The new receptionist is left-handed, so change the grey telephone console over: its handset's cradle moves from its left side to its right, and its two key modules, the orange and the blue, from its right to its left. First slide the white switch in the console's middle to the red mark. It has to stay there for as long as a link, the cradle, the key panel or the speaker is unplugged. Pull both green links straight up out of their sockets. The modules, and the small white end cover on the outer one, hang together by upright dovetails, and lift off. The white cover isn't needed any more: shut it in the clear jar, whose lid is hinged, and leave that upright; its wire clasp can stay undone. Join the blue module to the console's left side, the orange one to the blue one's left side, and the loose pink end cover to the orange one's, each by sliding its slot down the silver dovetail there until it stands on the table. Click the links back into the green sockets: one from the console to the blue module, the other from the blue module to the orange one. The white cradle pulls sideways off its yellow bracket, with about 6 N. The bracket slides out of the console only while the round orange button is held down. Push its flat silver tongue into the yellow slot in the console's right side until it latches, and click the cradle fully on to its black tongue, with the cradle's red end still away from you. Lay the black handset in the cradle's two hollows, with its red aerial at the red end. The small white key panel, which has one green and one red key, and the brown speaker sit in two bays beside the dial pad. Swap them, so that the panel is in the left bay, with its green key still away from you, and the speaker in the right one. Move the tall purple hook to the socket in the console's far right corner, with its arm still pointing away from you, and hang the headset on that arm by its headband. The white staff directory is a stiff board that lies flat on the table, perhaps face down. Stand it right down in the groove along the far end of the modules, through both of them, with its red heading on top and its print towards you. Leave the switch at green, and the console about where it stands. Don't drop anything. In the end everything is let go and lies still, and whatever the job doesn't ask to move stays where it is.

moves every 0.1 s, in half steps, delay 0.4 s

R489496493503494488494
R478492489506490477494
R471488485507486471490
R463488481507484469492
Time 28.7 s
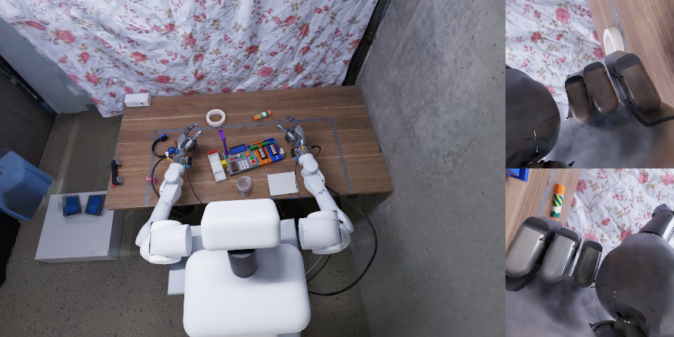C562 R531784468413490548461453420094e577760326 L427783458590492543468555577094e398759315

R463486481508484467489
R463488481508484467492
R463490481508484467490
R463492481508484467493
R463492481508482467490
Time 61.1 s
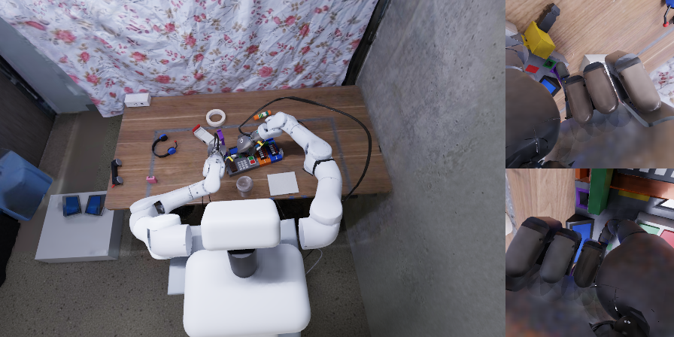C562 R486815441511598514595494469000e555718378 L454807427480598494461498592038e393746335

R511514498
R511514498
R511516498
R511516498 L500512502498498501500
R511516498 L498522501
R511514498 L498522501
R511514498 L498520500500498500500
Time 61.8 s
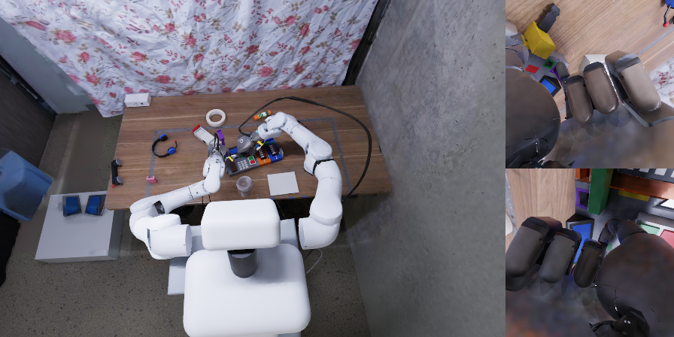C562 R486815441511598514595494469000e555718378 L454807427480598494461498592038e393746335

R511512498 L500518498
R511512498 L500516498
R511510498 L500518498
R511510498 L500514498
R511510498 L500510498
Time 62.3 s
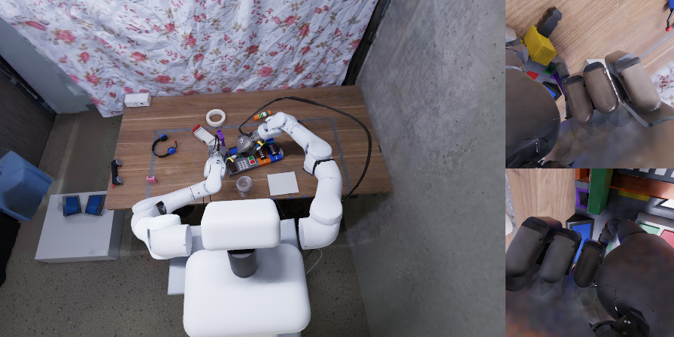C562 R486815441511598514595494469000e555718378 L454811427480598493460498591038e394747335

R511512498 L500506500
R511512498 L502504500
R511514498
R511516498 L502502499500500500463
R511516498 L500500498500500500463
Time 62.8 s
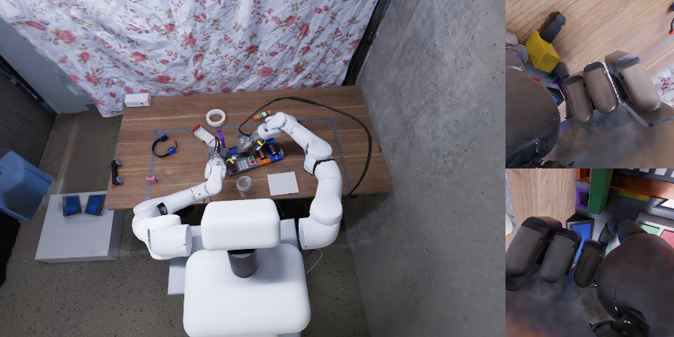C562 R486815441511598514595494469000e555718378 L454814427480598494459498591038e395748334

R511516498 L500500498500500500485
R511514498 L500500498498500500485
R511514498 L500500500498500500485
R511512498
R511512498 Le502506492
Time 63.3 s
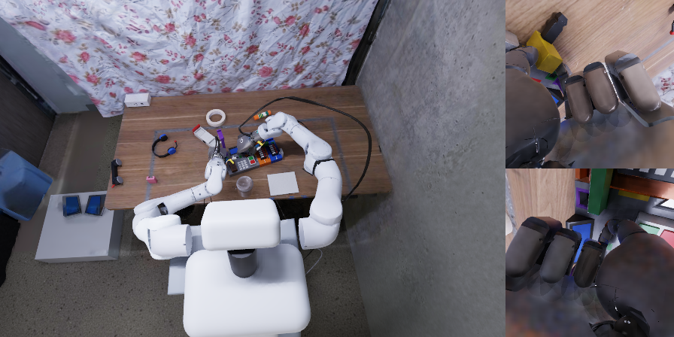C562 R486815441511598514595494469000e555718378 L454814427480598493459498591019e396749334

R511510498 Le502506492
R511510498
R511510498
R511512498
R511514498
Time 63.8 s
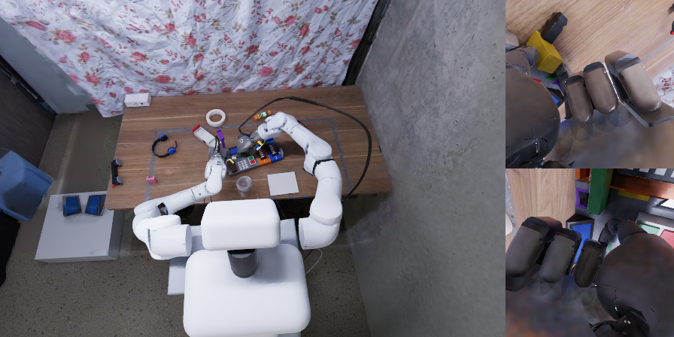C562 R486815441511598514595494469000e555718378 L454814427480598493459498591019e396749334

R511516498
R511516498 L494500499
R511516498 L491500496
R511516498 L485500494
R513516499 L482500496
R515516499 L484500496
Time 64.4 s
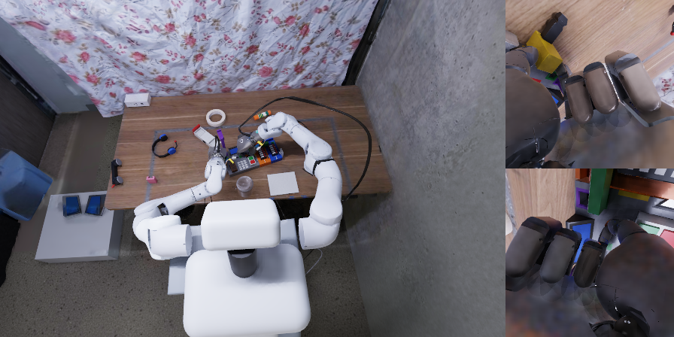C562 R486815441511598514595494469000e555718378 L454814427480598493459499591019e396749333

R515516499 L482500496
R515516499 L481500495
R515516499 L482500498
R515516499 L482500498
R515516499 L480500497
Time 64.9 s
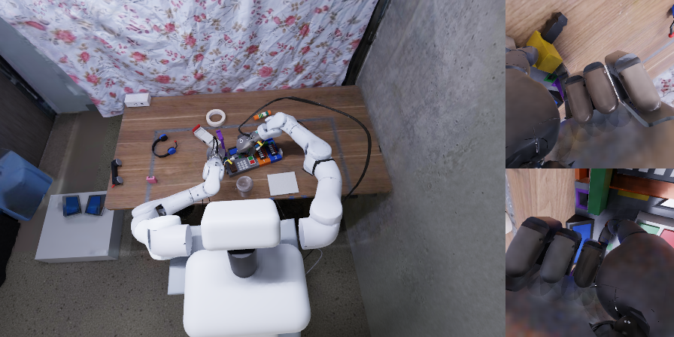C562 R485815441511598514595494470000e555718378 L452814426480598493460499592019e394749332

R515516499 L482500498
R515516499 L482500498
R515516499 L482500496
R515516499 L486500497
R515516499 L486500497
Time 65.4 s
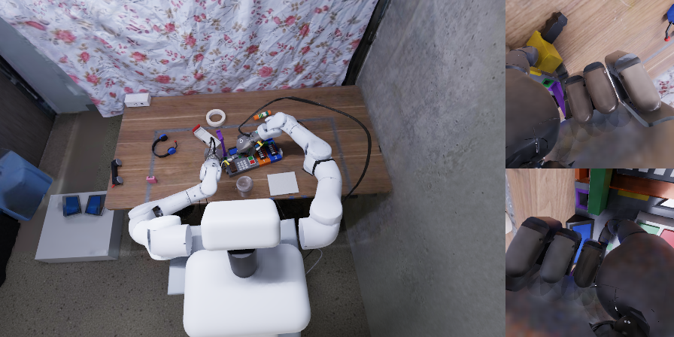C562 R485815441511598514595494470000e555718378 L449814425480598493460499591019e391748330

R515516499 L484500496
R515516499 L486500497
R515516499 L492500498
R515516499
R515516499
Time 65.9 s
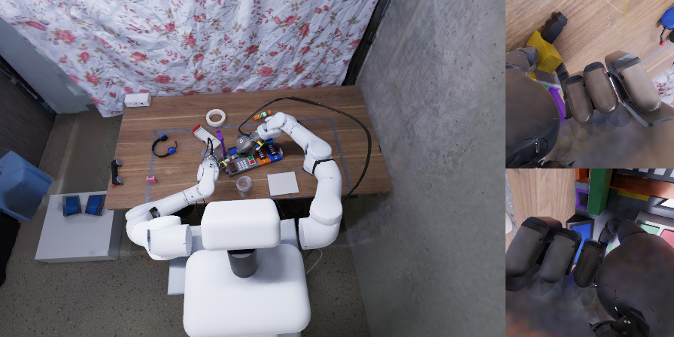C562 R485815441511598514595494470000e555718378 L446814424480598493459499591019e389747329

R515516499
R515516499
R515516499
R515516499
R515516499
R510496500 L500476500
R504474499 L500452500
R509454506504496499514 L498450501504508501490
R507438514509490504507 L495462497504516501490
R520432527517484508510 L483484484500526500490
R531430534522478511509 L478494478502534500490
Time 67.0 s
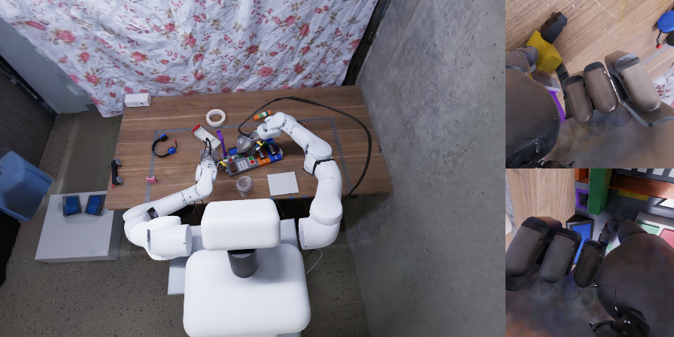C562 R486815441512598514595492469000e556717378 L444812423480598491459500591019e387745328

R525454526515486508500 L478496487502522500490
R522474522515486506513 L479498483502522500490
R524484522521478507512 L481498477502534500490
R534486529523476507517 L470502472501538502490
R536490529523476507513 L467500476501538502490
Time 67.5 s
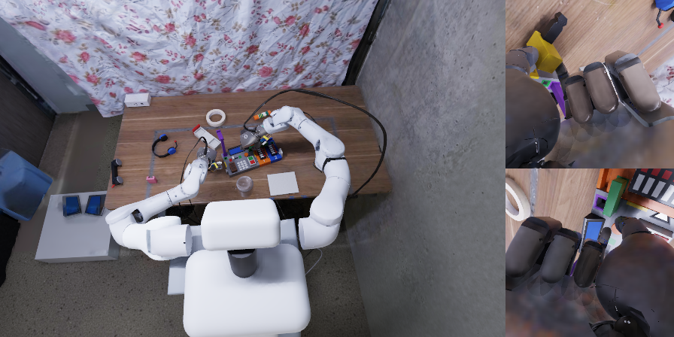C562 R491803444506597525598499481012e565712378 L442807419479598496478499597019e376736322

R536492529523474507517 L467502474501538502490
R538494530523474507512 L465502475501536502490
R538498532523476507512 L467502476501536502490
R540504532523478506508 L466502478501536502490
R537514527521478505500 L466502478500538502490
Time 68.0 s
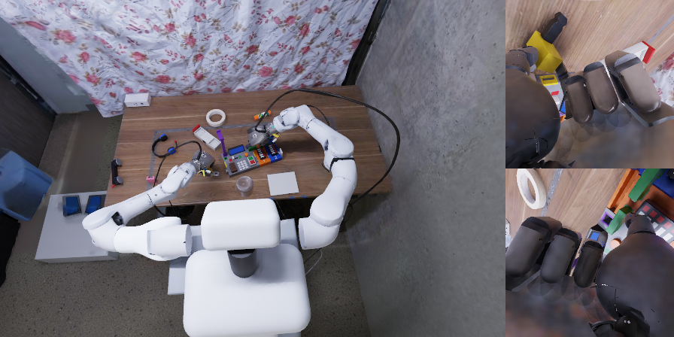C562 R499801450494590542600505503037e572710376 L438807412480598503510498600019e367722315

R534520522519480507500 L466502478500538502490
R520516513511490505500 L466502480501536502490e500498498
R507506506 L468504480501536502490e502508500
R497496503 L470504479500536500490
R497494503 L472504479500536498490
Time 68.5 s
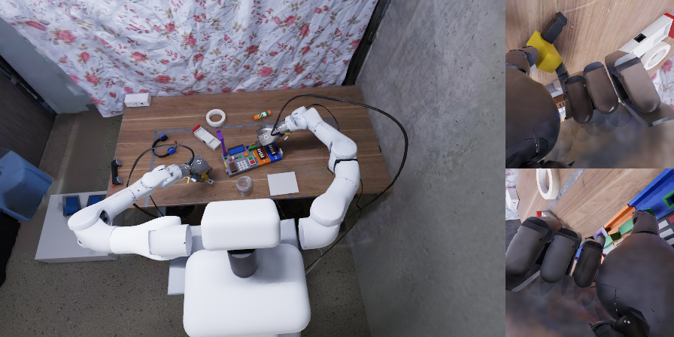C562 R508802457478579557596507527051e575711375 L432808404482598510544498590019e363712312

R495494503 L472500481502536500490
R495494503 L476500482500536500490
R497494503 L487498493500520498490
R497496503 L490496498500516498490
R497496503 L486502489502522500490
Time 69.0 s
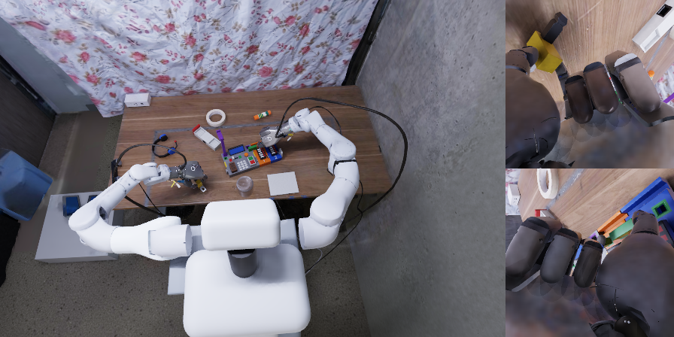C562 R510804457476578558595507529051e575713374 L425810396486598516572499569019e363713314

R500496502e497488505 L490500489500520500490e508520510
Re497488505 L496500493500514500490e507520506
R508504502 L497498497500512498490
L493500494500512498490
L493498494500514498490
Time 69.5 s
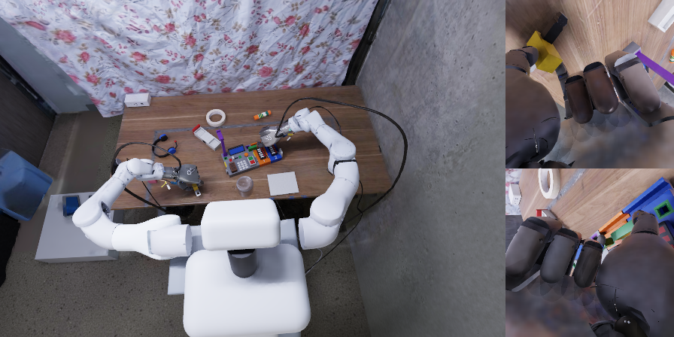C562 R510803458475577558595509529051e575712374 L420810392490598519586499551019e365715318

L494500492500514500490
L497500495500510500490
hold
hold
hold
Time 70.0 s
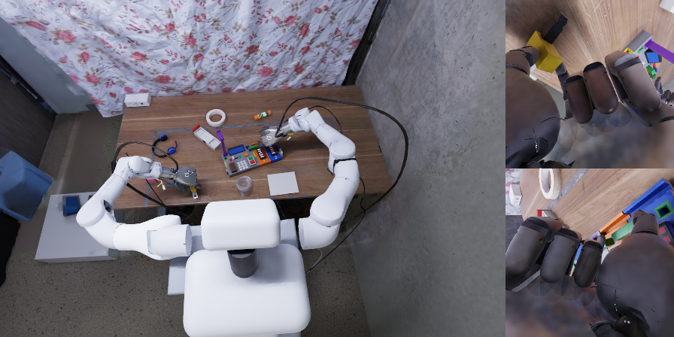C562 R510804458476577559595508529051e575711375 L418810389493598520592498540019e366717320

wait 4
L502506500
L502512500
L502512500
L500512498498498500490
L500514498
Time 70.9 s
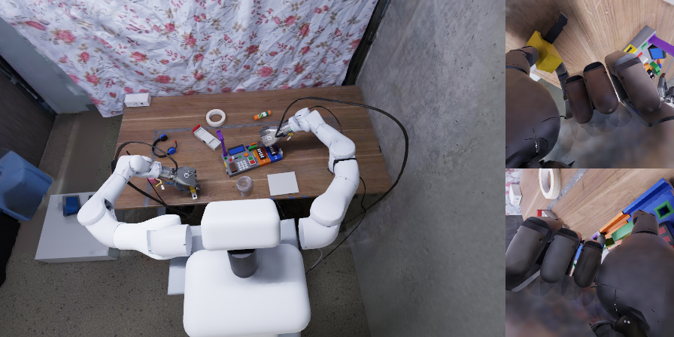C562 R510804458476577559595508529051e575711375 L418811389494598520593498537019e366718321

L500514498
L500514498
L502514499499500498490
L500500500500500500490
L500500500500500500490
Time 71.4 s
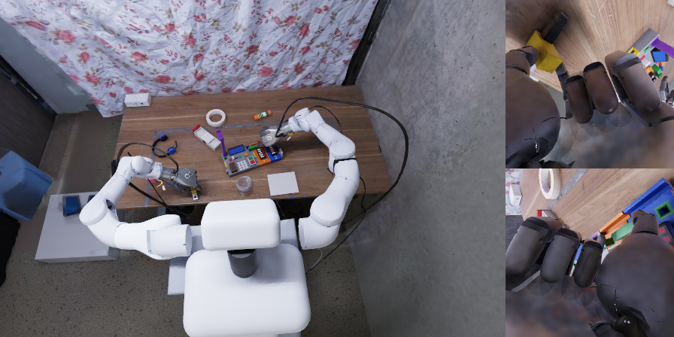C562 R510804458476577559595508529051e575711375 L418813389494598520593498537019e367719321

hold
hold
L500500500500500500520
L500500500500500500520
L500500500500500500513
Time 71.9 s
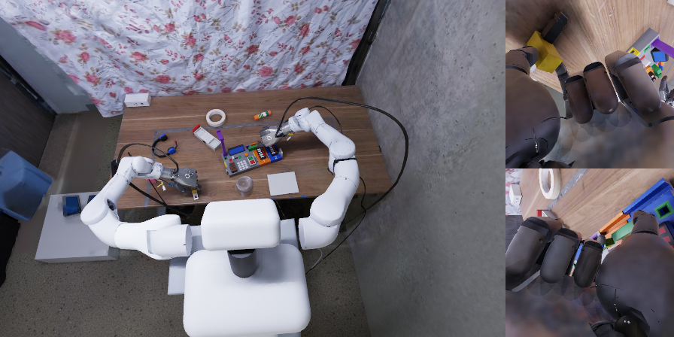C562 R510804458476577559595508529051e575711375 L418814390495598520593497537019e367720322

hold
hold
hold
L500486500
L500470500
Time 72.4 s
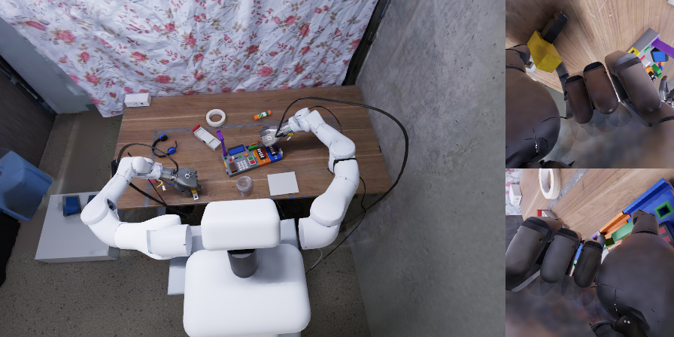C562 R510804458476577559595508529051e575711375 L418814390495598520593497537033e367719322

L500460502
L497458505
L497474503
L497488503
hold
hold
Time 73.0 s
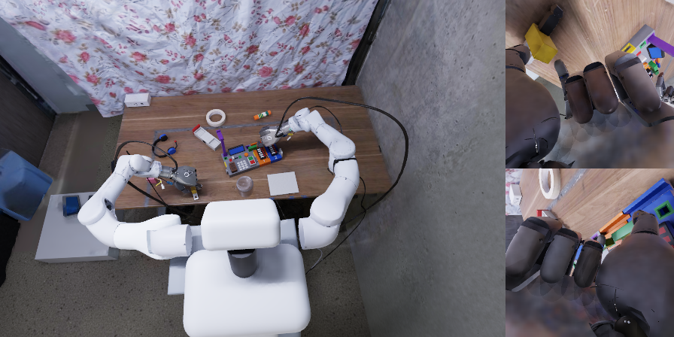C562 R510804458476577559595508529051e575711375 L419809389495598519593497537033e366717321

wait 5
R499510498
R497518495
R498524491499498498500
R500520492
R499518494
